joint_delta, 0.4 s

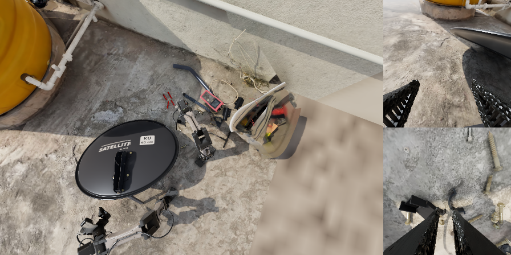R joints -21 107 74 -50 -2 -13, 345 -356 47, 14 -1 -99, -14 -99 -1, 25. L joints 63 91 94 -60 50 47, 278 497 297, 83 -4 -55, -2 -100 4, 94. Camera 95 -166 1301, 12 -12 -99, -74 -68 0

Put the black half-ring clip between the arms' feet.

R492495485522496488501
